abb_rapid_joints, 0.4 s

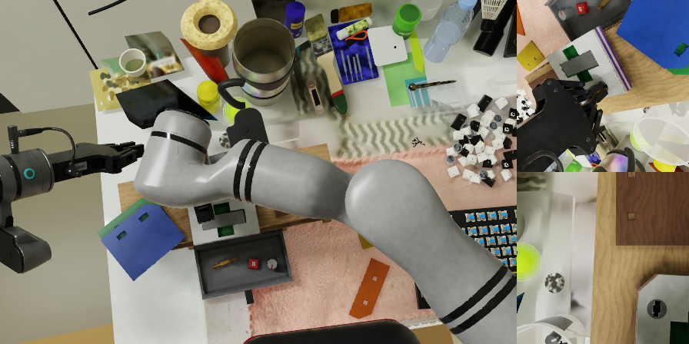R joints 113 115 -146 -32 -83 -77 -34, 333 94 140, 9 0 -100, -99 -14 -9, 5. L joints 136 47 -23 81 -172 -41 -126, 395 181 220, 31 -70 -64, 47 70 -54, 15. Camera 126 36 989, 27 -4 -96, -14 -99 0
T_ROB_R: MoveAbsJ [112.6,115.4,-146.0,-32.0,-83.4,-76.8,-33.8], vmax, fine, tool0;
T_ROB_R: g_MoveTo 5.2;
T_ROB_L: MoveAbsJ [136.2,46.6,-23.4,80.5,-172.1,-41.2,-125.5], vmax, fine, tool0;
T_ROB_L: g_MoveTo 15.1;

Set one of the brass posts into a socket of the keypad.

T_ROB_R: MoveAbsJ [112.7,115.5,-146.1,-31.4,-83.2,-77.0,-27.2], vmax, fine, tool0;
T_ROB_R: g_MoveTo 0.0;
T_ROB_L: g_MoveTo 15.8;
